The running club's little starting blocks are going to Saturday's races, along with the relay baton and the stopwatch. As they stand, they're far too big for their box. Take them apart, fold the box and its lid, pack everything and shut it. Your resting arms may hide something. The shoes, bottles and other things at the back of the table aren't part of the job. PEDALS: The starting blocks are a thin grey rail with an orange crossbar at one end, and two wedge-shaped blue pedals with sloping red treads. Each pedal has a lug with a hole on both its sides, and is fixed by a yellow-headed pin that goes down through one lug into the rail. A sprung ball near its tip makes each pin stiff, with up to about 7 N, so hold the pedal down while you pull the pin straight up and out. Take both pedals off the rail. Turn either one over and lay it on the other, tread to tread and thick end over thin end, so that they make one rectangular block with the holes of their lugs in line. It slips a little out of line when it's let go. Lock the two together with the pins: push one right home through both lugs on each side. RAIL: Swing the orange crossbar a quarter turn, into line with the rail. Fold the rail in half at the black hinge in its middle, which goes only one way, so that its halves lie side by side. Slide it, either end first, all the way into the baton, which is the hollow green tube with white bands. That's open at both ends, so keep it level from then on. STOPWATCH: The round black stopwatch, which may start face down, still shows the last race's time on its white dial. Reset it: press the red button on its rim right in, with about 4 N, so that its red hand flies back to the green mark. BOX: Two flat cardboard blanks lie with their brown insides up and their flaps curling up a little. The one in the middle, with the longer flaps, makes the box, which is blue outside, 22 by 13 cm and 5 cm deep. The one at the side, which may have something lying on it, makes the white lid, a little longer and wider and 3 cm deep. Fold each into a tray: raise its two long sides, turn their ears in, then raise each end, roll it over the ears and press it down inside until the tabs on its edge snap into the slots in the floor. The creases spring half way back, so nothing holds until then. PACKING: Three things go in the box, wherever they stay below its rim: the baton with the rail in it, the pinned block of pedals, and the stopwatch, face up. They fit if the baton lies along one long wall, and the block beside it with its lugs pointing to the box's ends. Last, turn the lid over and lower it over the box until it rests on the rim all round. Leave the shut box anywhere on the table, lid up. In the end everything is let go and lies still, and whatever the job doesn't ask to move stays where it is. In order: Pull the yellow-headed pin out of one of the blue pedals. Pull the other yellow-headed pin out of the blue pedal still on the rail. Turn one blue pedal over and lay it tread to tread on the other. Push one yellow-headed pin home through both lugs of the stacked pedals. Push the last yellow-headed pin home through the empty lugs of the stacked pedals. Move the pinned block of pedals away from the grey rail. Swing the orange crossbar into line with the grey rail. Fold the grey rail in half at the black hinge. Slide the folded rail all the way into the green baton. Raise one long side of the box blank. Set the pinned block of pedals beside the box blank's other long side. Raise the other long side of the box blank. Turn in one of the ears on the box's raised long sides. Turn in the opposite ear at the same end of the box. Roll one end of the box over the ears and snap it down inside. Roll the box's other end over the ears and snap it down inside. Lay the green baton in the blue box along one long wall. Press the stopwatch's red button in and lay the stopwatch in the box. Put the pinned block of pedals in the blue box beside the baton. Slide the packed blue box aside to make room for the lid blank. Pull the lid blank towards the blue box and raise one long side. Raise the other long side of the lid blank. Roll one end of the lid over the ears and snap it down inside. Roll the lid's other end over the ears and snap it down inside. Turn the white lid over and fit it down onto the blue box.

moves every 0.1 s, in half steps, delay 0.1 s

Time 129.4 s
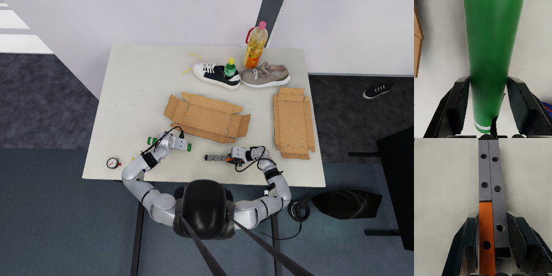C571 R536748312423564502504503600026e580707264 L466742324493598519480518404040e441698282

R513494510502480501490 L554496466488488505490e538470542
R517500510502482501490 L549504461485488503490
R514502503500488500490 L531508469487490502490
R513500505500486500490 L521510480495492502490
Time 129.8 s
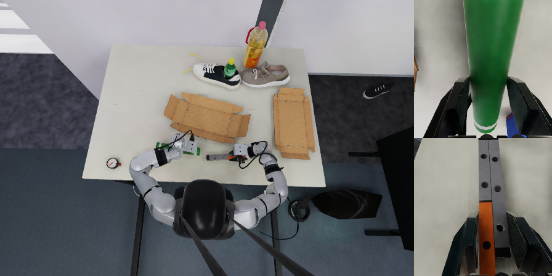C571 R538747313423563494494502600026e578707268 L475742318489599510484508402040e447695289

R512498507500484500490 L516510484
R511498509502484501490 L521510487e515492511
R514502503500488500490 L517506491503498499490e513488510
R510502503500490500490e492488518 L513506489
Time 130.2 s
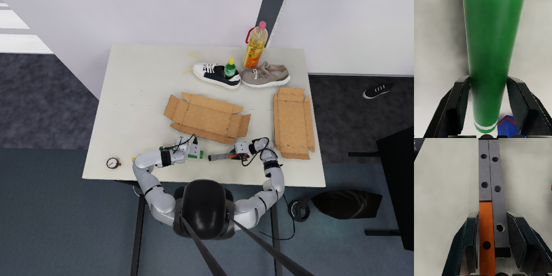C571 R539747315423563488486503599026e575707272 L478745315488599508486506401040e450695291

R501500503500494500490e497484514 L509508492
R491498500 L508508498
R485500498 L508508498
R481496501 L507508499e506492506
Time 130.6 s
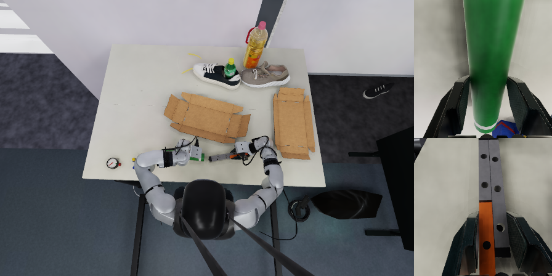C571 R539748315424563484483504598026e574706275 L480747312487599505487504401040e452695292

R487496502 L505504503e504488505
R495496502
R498494503
R499494502
